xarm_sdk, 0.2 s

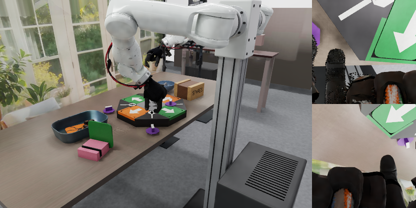R 550 -168 223, -34 55 -76, -93 -34 16, 34, tips -13 -133 195, 1 -163 191, 0 -131 118, 8 -123 102, 20 -127 101. L 312 143 102, 21 25 -95, -60 -73 -32, 23, tips -27 145 189, -12 165 182, -19 132 96, -3 134 89, 8 132 78. Camera -325 938 550, 56 -73 -38, -79 -61 0
right.set_servo_cartesian([549.7, -167.8, 222.5, 167.8, 38.5, -77.4])
right.set_gripper_position(330)
right.move_thumb(-12.5, -132.7, 195.4)
right.move_index(0.7, -162.8, 191.0)
right.move_middle(0.3, -131.3, 118.4)
right.move_ring(8.3, -123.1, 102.3)
right.move_little(20.1, -126.9, 100.8)
left.set_servo_cartesian([312.3, 143.4, 101.7, -161.1, -0.3, -39.7])
left.set_gripper_position(217)
left.move_thumb(-27.4, 144.5, 188.8)
left.move_index(-12.4, 164.6, 182.4)
left.move_middle(-18.5, 132.3, 96.2)
left.move_ring(-3.4, 133.8, 88.8)
left.move_little(8.5, 132.0, 77.6)

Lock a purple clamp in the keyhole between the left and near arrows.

right.set_servo_cartesian([553.9, -173.3, 198.2, 170.8, 33.9, -72.6])
right.set_gripper_position(357)
right.move_thumb(-12.2, -133.1, 195.2)
right.move_index(1.0, -162.3, 190.8)
right.move_ring(8.4, -123.1, 102.4)
right.move_little(20.2, -126.9, 100.9)
left.set_servo_cartesian([292.5, 161.5, 83.8, -163.7, 0.3, -44.7])
left.set_gripper_position(243)
left.move_thumb(-26.7, 145.1, 188.6)
left.move_index(-12.4, 164.5, 182.3)
left.move_middle(-18.6, 132.3, 96.1)
